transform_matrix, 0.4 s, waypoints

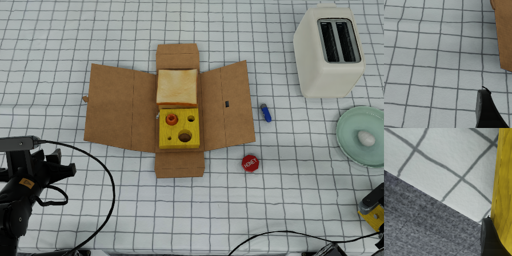R 78 -449 51, -13 -8 -99, 59 -81 -1, 23. L 218 315 192, 71 6 -70, 8 -100 0, 28. Camera -2 7 857, 39 1 -92, 1 -100 0
right matrix: 0.798 0.589 -0.126 0.078 0.583 -0.808 -0.085 -0.449 -0.151 -0.006 -0.988 0.051; gripper: 0.023
left matrix: 0.698 0.083 0.712 0.218 0.059 -0.997 0.059 0.315 0.714 0.001 -0.700 0.192; gripper: 0.028

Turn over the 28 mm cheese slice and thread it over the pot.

right matrix: 0.802 0.587 -0.116 0.080 0.582 -0.810 -0.073 -0.447 -0.136 -0.009 -0.991 0.070; gripper: 0.000
left matrix: 0.698 0.083 0.711 0.218 0.059 -0.997 0.059 0.315 0.714 0.001 -0.700 0.192; gripper: 0.029
